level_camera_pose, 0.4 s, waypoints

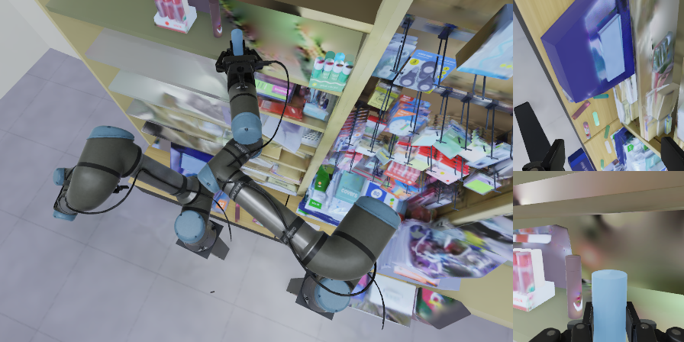R -56 618 648, -10 4 99, 100 1 10, 31. L -628 1289 469, 58 77 26, 45 -57 69, 88. Camera 1875, 0 93 37, 100 0 0
R486654412490504599600501510031 L343822367558577526545443569088

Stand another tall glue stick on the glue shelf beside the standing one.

R485646422489501599599500511000
